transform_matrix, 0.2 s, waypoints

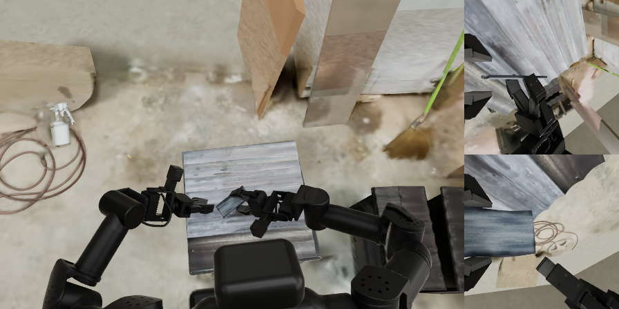R 382 10 176, 32 79 -52, 56 29 78, 63. L 363 112 229, 6 -80 -60, -61 -50 61, 38. Camera 59 34 1376, 39 -2 -92, -10 -100 -2
right matrix: -0.764 0.562 0.317 0.382 0.538 0.286 0.793 0.010 0.355 0.776 -0.521 0.176; gripper: 0.063
left matrix: 0.791 -0.609 0.059 0.363 -0.327 -0.502 -0.801 0.112 0.518 0.614 -0.596 0.229; gripper: 0.038

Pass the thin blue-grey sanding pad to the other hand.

right matrix: -0.774 0.549 0.316 0.385 0.532 0.292 0.795 0.010 0.344 0.783 -0.518 0.178; gripper: 0.056
left matrix: 0.789 -0.611 0.060 0.363 -0.325 -0.499 -0.803 0.106 0.521 0.614 -0.593 0.227; gripper: 0.039
